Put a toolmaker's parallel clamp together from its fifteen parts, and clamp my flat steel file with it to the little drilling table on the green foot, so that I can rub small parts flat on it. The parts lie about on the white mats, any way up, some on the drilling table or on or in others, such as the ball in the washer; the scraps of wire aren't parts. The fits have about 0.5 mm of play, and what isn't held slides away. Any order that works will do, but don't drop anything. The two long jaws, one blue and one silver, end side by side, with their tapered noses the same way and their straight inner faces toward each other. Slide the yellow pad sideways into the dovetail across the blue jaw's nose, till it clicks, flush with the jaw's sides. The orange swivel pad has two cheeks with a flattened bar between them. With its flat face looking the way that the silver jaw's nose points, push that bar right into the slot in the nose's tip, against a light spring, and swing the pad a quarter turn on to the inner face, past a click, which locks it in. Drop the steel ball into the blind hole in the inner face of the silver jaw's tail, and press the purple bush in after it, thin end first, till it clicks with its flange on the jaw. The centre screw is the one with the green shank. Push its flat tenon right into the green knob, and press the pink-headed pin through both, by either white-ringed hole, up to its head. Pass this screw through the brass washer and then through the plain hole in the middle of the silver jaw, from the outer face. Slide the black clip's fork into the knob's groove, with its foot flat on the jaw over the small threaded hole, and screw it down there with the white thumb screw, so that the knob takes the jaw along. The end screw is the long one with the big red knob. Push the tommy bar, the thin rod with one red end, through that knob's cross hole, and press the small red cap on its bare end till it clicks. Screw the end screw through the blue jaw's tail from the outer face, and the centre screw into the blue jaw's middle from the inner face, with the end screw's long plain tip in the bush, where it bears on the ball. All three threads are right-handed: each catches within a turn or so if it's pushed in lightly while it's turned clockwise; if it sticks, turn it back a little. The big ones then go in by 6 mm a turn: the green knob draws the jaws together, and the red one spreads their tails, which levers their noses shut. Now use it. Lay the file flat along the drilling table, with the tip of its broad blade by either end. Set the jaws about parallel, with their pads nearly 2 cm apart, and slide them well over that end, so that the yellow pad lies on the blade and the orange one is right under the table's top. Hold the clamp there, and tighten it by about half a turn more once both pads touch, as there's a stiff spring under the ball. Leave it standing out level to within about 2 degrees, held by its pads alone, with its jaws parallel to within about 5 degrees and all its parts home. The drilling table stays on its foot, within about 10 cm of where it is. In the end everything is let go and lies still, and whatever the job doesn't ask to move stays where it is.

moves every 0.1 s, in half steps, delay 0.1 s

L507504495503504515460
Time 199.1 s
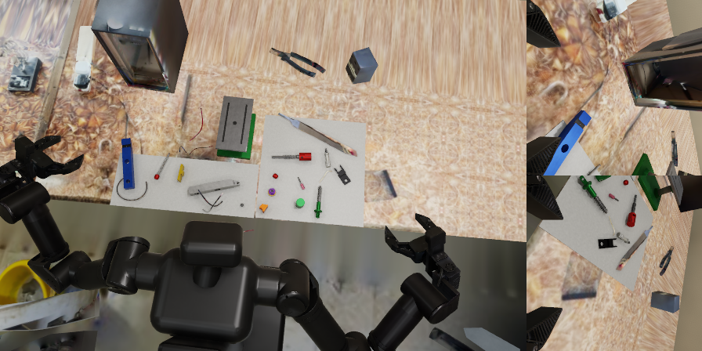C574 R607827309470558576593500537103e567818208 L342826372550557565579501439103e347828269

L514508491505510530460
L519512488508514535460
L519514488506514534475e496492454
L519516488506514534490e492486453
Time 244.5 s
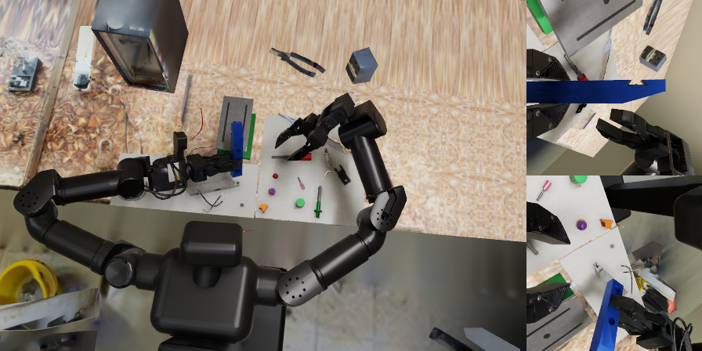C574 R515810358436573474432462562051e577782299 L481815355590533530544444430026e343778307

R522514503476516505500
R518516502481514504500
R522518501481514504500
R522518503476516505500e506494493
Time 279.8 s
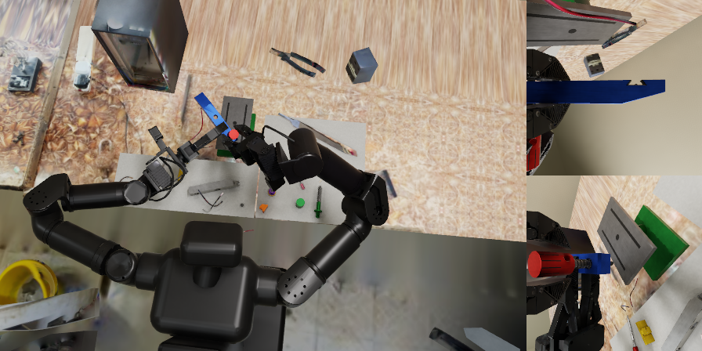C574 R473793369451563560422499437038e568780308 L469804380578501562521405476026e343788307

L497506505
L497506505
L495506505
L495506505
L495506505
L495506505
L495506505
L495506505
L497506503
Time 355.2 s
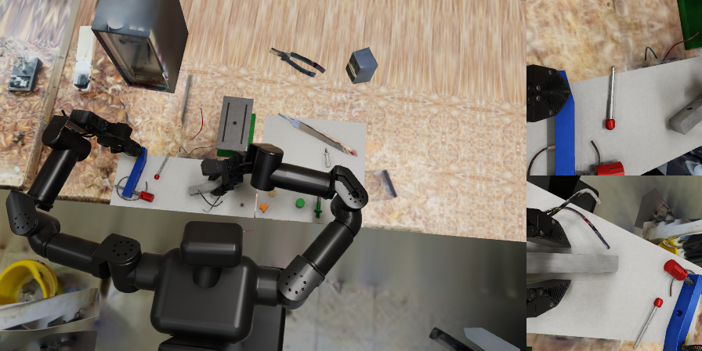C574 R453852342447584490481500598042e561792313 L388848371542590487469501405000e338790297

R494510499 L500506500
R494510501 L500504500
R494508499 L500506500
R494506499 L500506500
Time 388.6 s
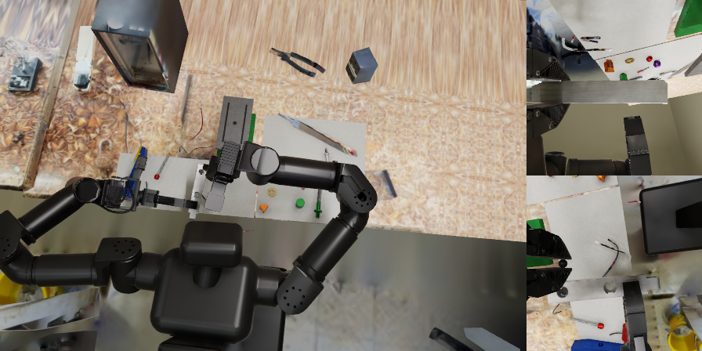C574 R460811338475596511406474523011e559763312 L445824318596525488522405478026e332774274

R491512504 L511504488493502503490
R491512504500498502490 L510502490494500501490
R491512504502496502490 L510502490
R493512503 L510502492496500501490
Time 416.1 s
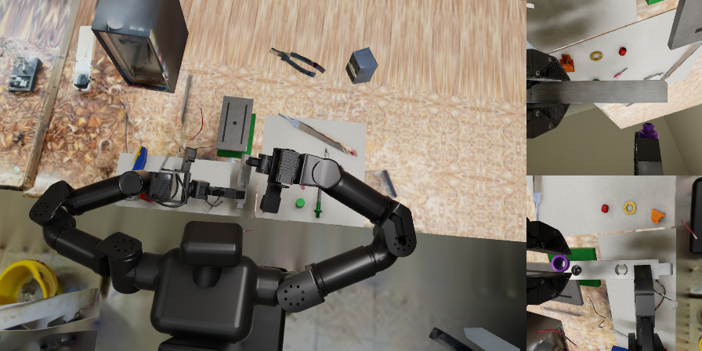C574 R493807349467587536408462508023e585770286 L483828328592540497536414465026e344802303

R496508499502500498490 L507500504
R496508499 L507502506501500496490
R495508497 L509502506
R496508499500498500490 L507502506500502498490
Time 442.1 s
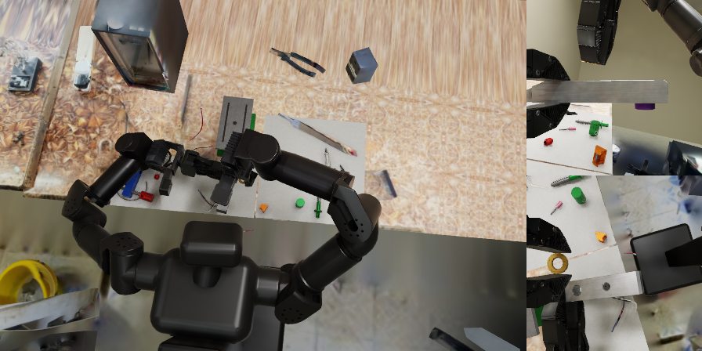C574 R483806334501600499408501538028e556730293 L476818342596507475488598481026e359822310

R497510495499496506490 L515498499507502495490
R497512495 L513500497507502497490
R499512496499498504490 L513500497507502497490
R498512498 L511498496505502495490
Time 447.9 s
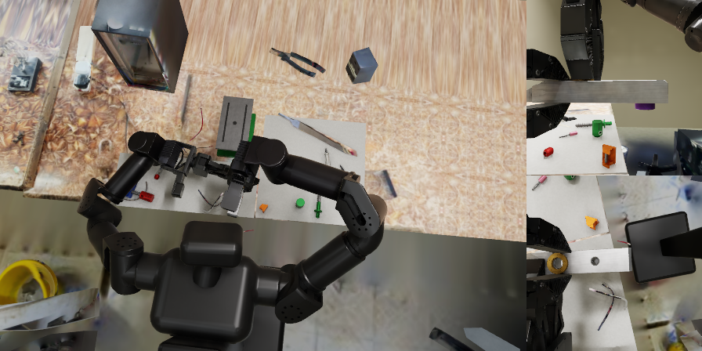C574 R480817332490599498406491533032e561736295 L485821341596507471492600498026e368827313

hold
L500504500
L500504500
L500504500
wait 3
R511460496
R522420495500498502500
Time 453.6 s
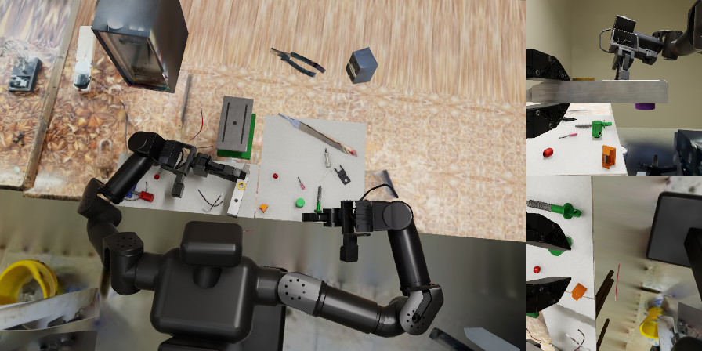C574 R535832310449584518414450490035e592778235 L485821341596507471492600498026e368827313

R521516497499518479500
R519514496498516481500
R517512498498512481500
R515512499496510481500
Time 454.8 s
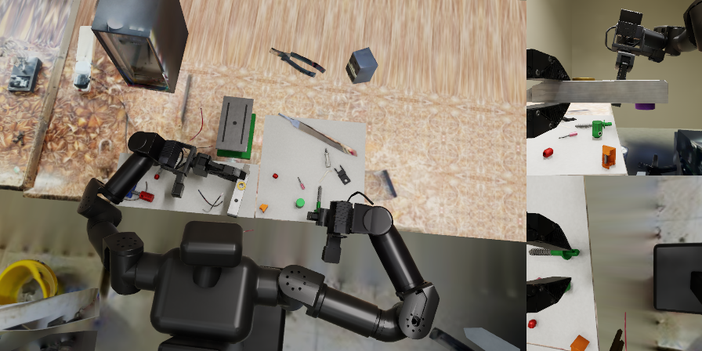C574 R544839311486597520402483512035e591774234 L485821341596507471492600498026e368827313

R502502500497502493500
R500502502497500493500
R501504504495500493500
R503504507495500493500
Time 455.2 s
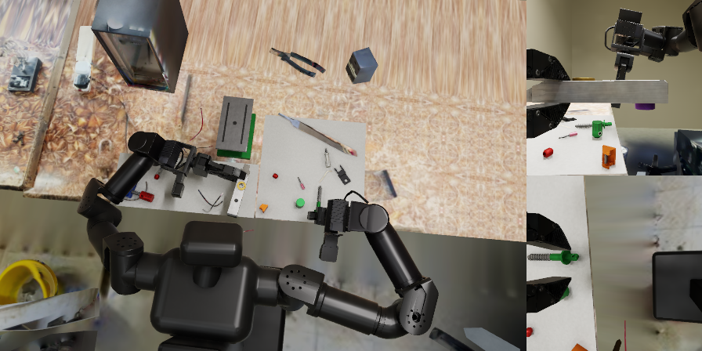C574 R545840311491598518402489514035e592774236 L485821341596507471492600498026e368827313

R503504507496500491500
R503504507496500491500
R501504504495500493500
R503504505495500493500
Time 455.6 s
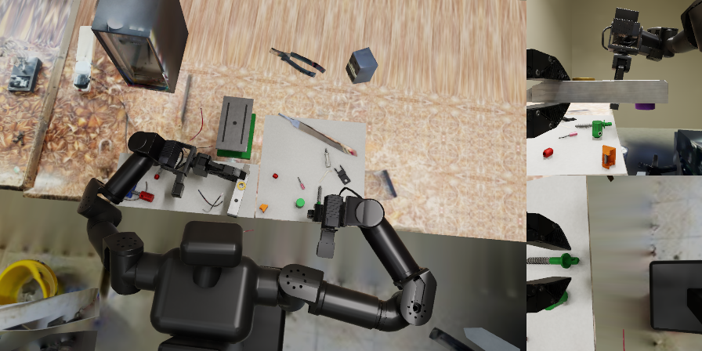C574 R546841312498599515401496514035e593776241 L485821341596507471492600498026e368827313

R503504507498500491500
R501502506
hold
hold
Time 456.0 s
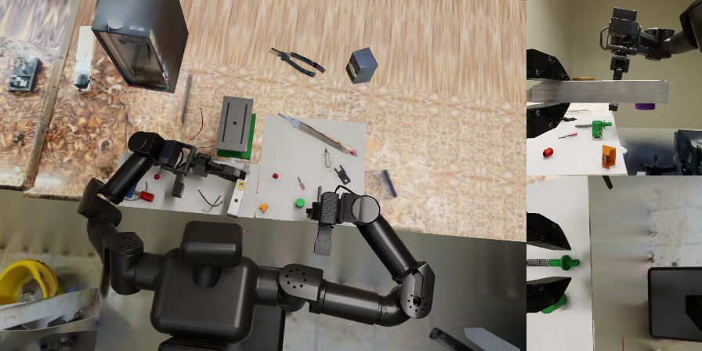C574 R546842313502599513401500515035e593777245 L485821341596507471492600498026e368827313

hold
R502510502500500500495
R502520502500500500495
R500524500
R500522500
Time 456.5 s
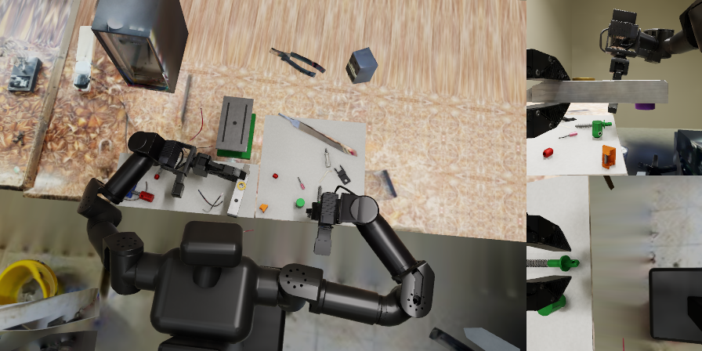C574 R547844313502599514401500514032e593777245 L485821341596507471492600498026e368827313

R500516500502500500500
R500514500
R502516498
R500516500
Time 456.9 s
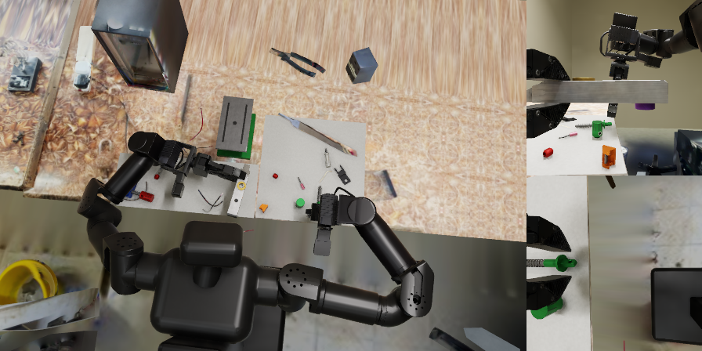C574 R547847314502599515401500514031e593777244 L485821341596507471492600498026e368827313

R500514500
R500514500
R500514500
R500512500500502500500
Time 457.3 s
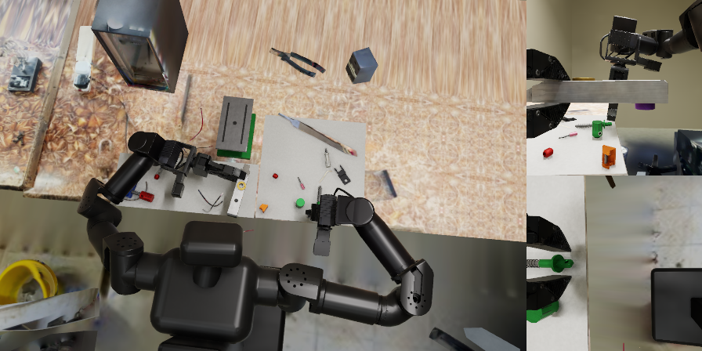C574 R547850314502599515401500514031e594778245 L485821341596507471492600498026e368827313

R500510500
R498506498
R500506498
R500508500
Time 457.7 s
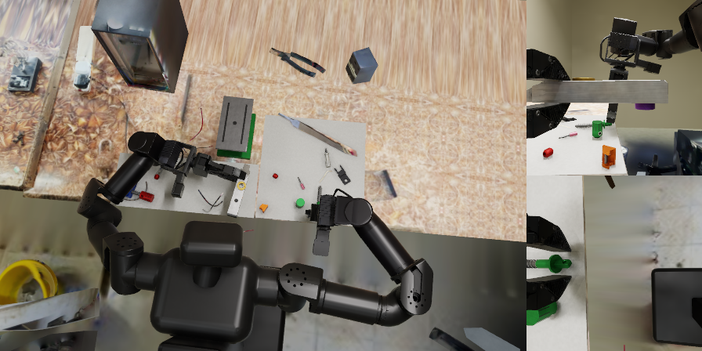C574 R547851314503599515401501515031e594778245 L485821341596507471492600498026e368827313

R500510500
R500510500
R500508500
R500508500
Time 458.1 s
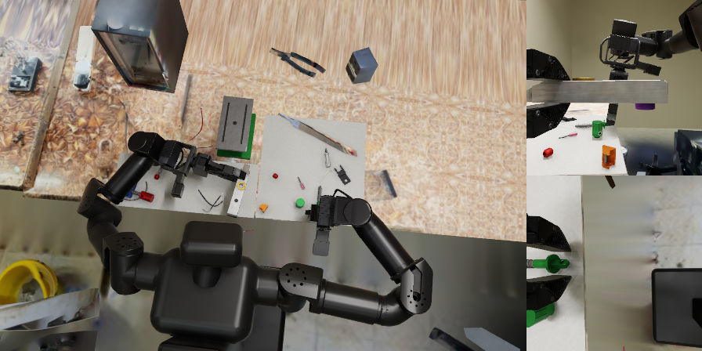C574 R547853314503599515401501515031e594778245 L485821341596507471492600498026e368827313

R500508502
R500508502
R500510500
R500508500
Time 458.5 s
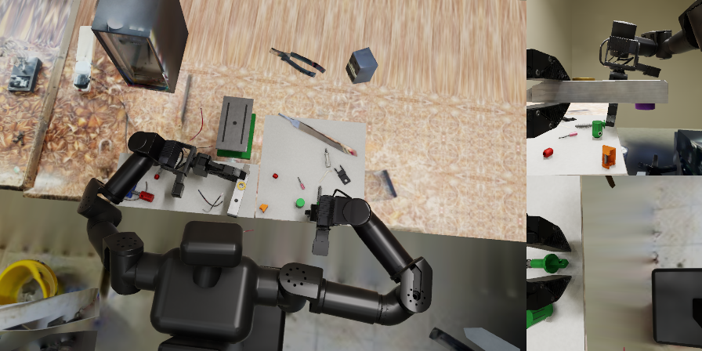C574 R547854315503599515401501515031e594778245 L485821341596507471492600498026e368827313

R500504500
hold
hold
hold
R500502500500500500469
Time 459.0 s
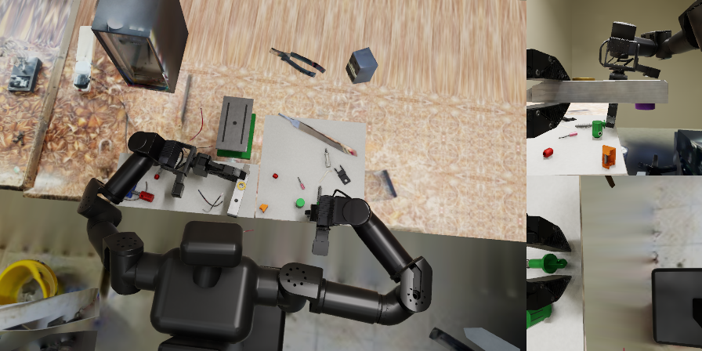C574 R547855315503599515401500515031e594778246 L485821341596507471492600498026e368827313

R500500500500500500469
R500500498500500500478
R498500500500500500488
R498500500500500500488
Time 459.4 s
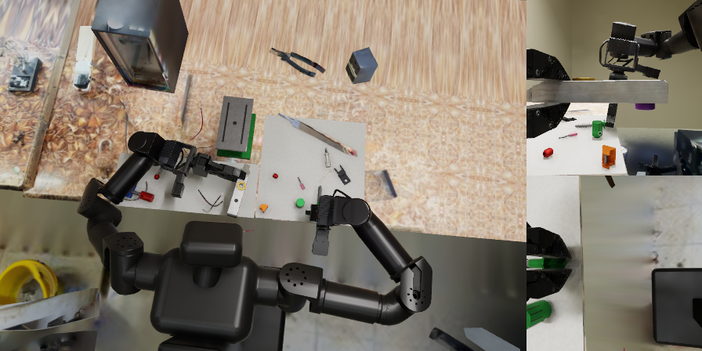C574 R547855315503599515401500515013e594778246 L485821341596507471492600498026e368827313

R500500498500500500488
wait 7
R498488500
R498476500
R501468504
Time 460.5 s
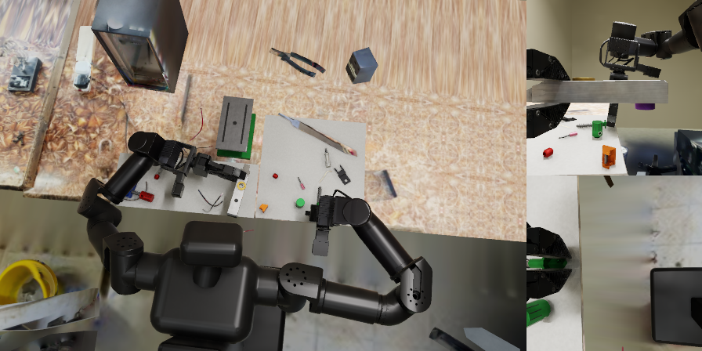C574 R547854314502599514401500515013e594778245 L485821341596507471492600498026e368827313

R503466507
R502466509
R504466509
R502466509
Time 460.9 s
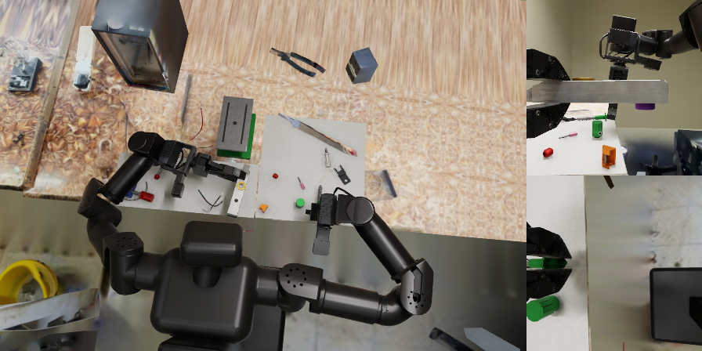C574 R547848314502599514401500515013e594778245 L485821341596507471492600498026e368827313

R503466507
R501478506
R500480510503504503490
R498474510501506506490
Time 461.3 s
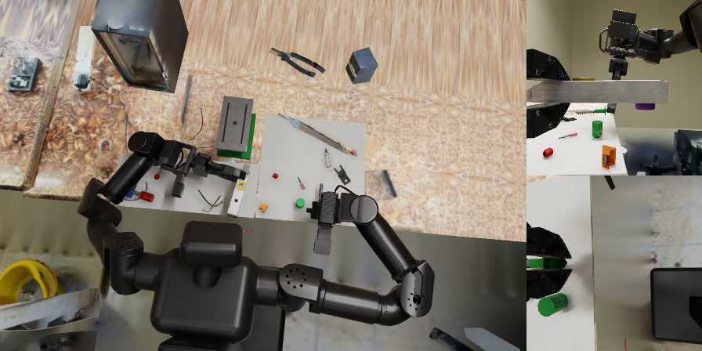C574 R547843314502599514401500515013e594777245 L485821341596507471492600498026e368827313

R499466512501508506490
R501466515503508505490
R499468514503508505490
R499468512501508504490
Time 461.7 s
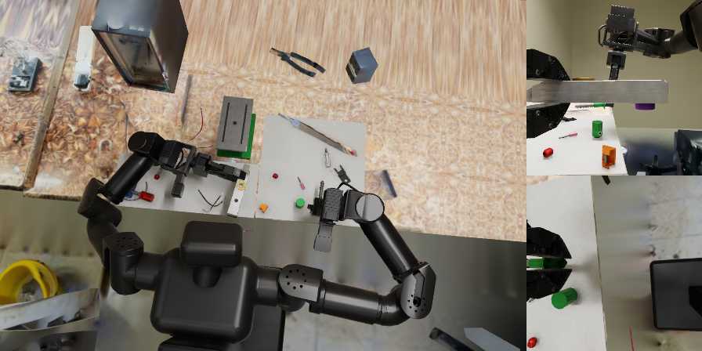C574 R546838316498599514402495520013e593777245 L485821341596507471492600498026e368827313

R500470510501506504490
R497470512503506507490
R497468514503508507490
R499468514501510506490
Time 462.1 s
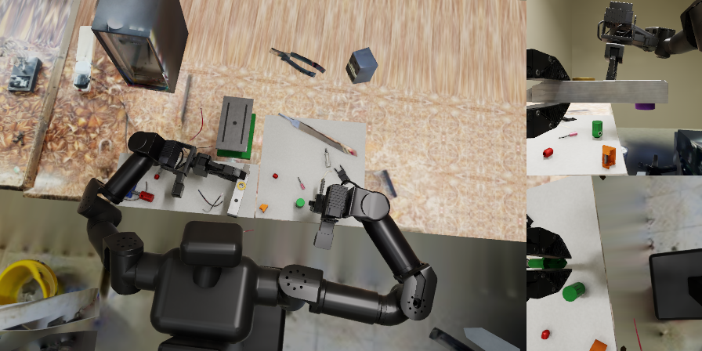C574 R545832317494599514403491524013e593776245 L485821341596507471492600498026e368827313

R499468514501510506490
R497468514503508507490
R497468514503508507490
R497468514501510506490
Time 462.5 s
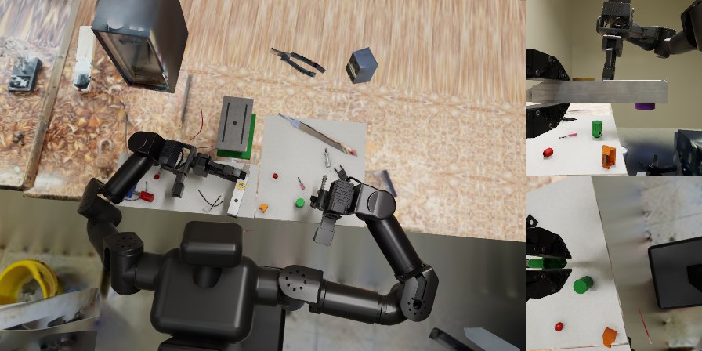C574 R544827319490598514406486530013e593776245 L485821341596507471492600498026e368827313

R500476510501506504490
R497476512501506506490
R497472512500508508490
R497468514503508507490
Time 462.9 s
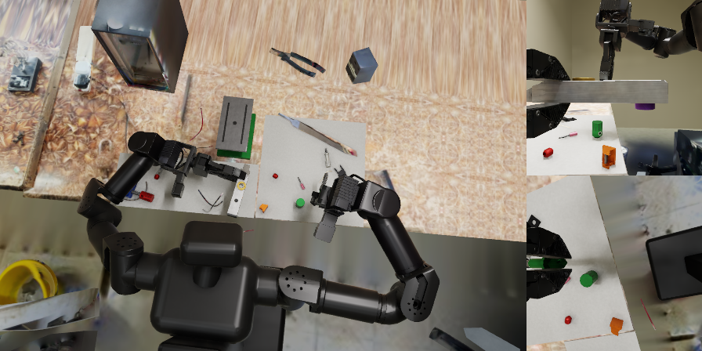C574 R543822320486598514408482535013e594776246 L485821341596507471492600498026e368827313

R495468513503510507490
R495468513500510508490
R497468514500508508490
R497474514503506507490
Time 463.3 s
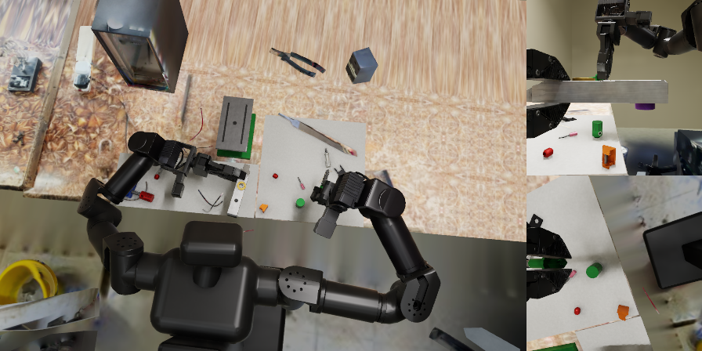C574 R542816322482597515412477541013e594776246 L485821341596507471492600498026e368827313

R495474511503508507490
R493470513500510508490
R495468513500510508490
R495468513502510509490
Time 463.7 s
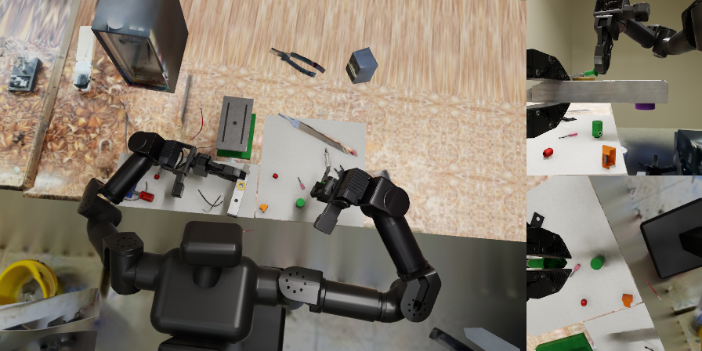C574 R541812324477596516416472547013e594776247 L485821341596507471492600498026e368827313

R495468513502510509490
R495468513500510508490
R498478510501506504490
R498478510501506506490
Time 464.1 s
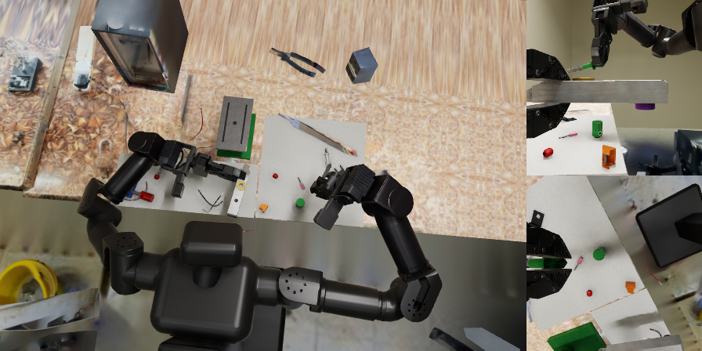C574 R540807326473595517421468552013e594776247 L485821341596507471492600498026e368827313

R495472511500510508490
R495468513502510509490
R493468513502510509490
R493468515502510511490
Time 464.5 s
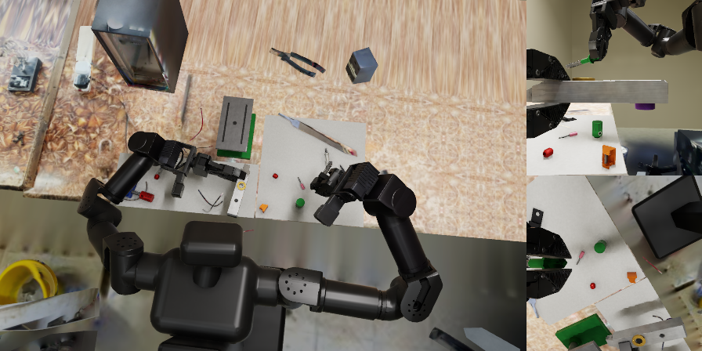C574 R539802327469593519426464557013e594775248 L485821341596507471492600498026e368827313

R493470513502508509490
R495472513500510508490
R493470513500510510490
R493468513502510511490
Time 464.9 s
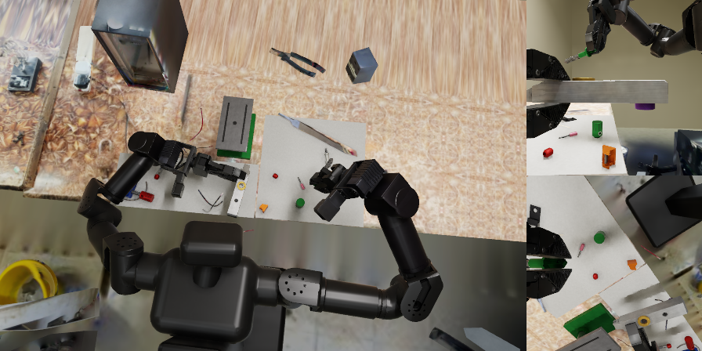C574 R538797330465591521433460562013e594775249 L485821341596507471492600498026e368827313

R493466515502512511490
R493466515502512511490
R493476511503506507490
R495476511501508506490
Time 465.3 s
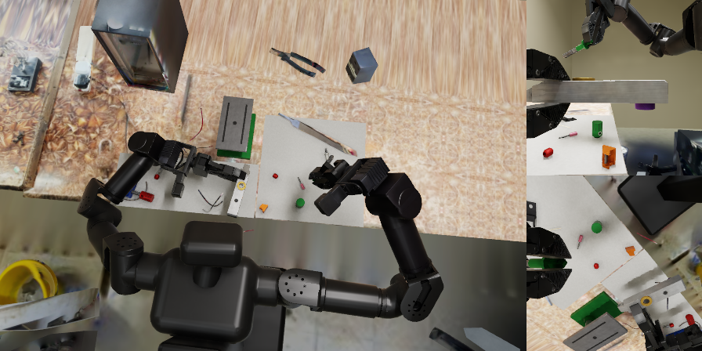C574 R537792332460589524441455567013e594775249 L485821341596507471492600498026e368827313

R493472513500510510490
R491468514501512513490
R493468515501512513490
R493470513502510511490
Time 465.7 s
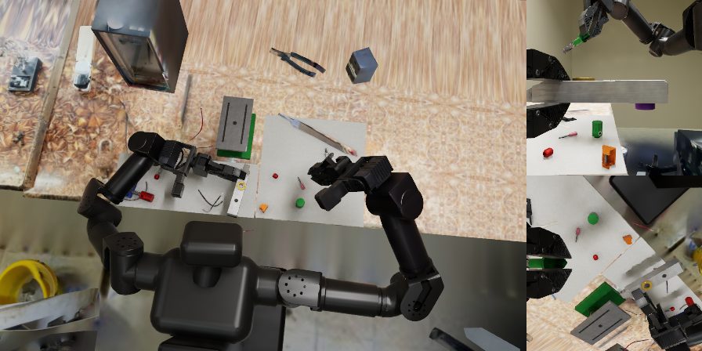C574 R535787334456586526449452572013e594775250 L485821341596507471492600498026e368827313

R493468513502512511490
R491468514501512513490
R491468514501512513490
R491470514499512512490
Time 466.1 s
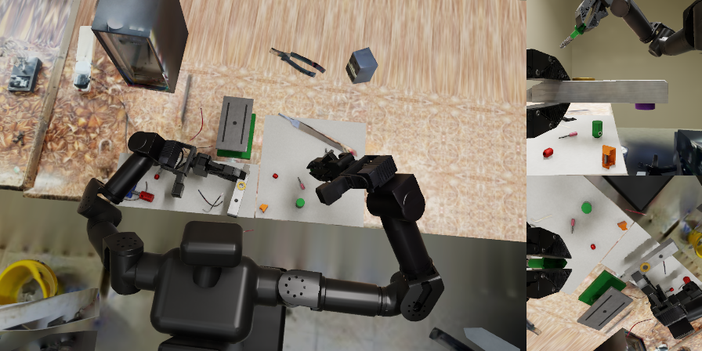C574 R534782337451582530460449576013e594774250 L485821341596507471492600498026e368827313

R493474511500510508490
R493474513502510509490
R491472514501512513490
R489470514501514513490
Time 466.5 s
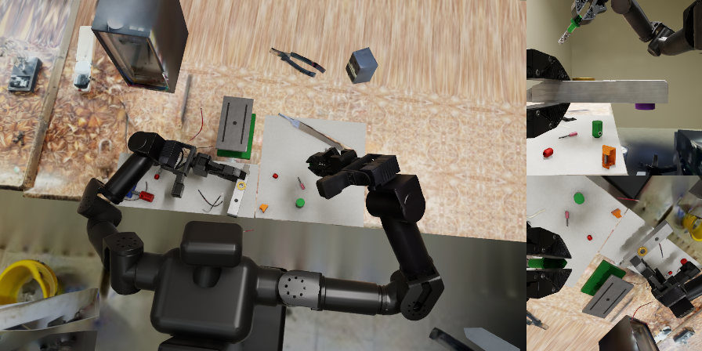C574 R533778340448578534471446579013e594774251 L485821341596507471492600498026e368827313

R489470514501514513490
R490480506502506509490
R492480508500508508490e500508510
R491476514499514512490e501508513
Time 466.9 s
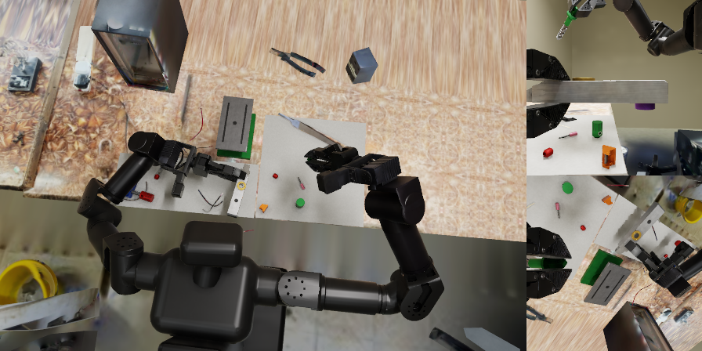C574 R531773342445574539482445581013e594774251 L485821341596507471492600498026e368827313

R486476515501514515490
R489482512499512512490
R489480514499512512490
R486476517501514515490
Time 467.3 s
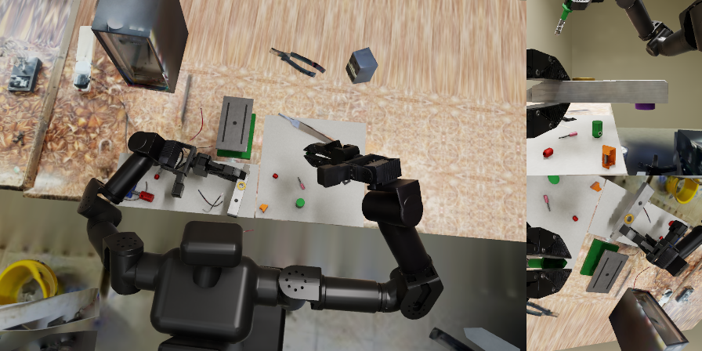C574 R530769345443569544496444583013e594774253 L485821341596507471492600498026e368827313

R486474515500516516490
R490478510499512512490
R491480512501512513490
R486476517503516515490
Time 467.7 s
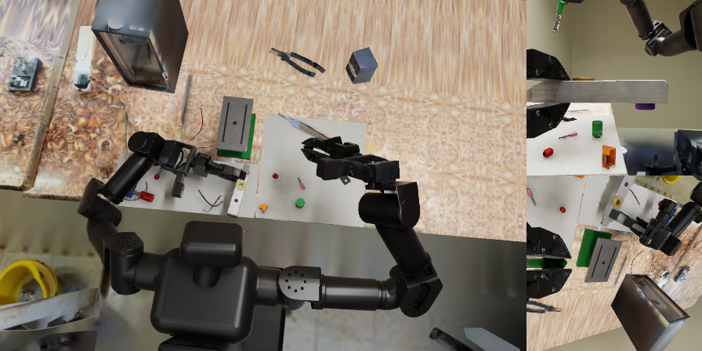C574 R528765349441564550511445583013e594774254 L485821341596507471492600498026e368827313

R488476518500518516490e499506520
R490482508500510510490
R490488510499510512490
R486484517500516516490
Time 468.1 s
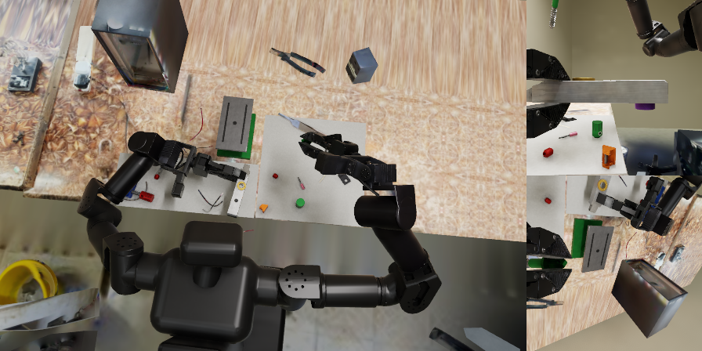C574 R526762352441558556525447581013e593775257 L485821341596507471492600498026e368827313

R486484517500518516490
R486482517500518516490
R485482519500520518490
R486484515500516516490
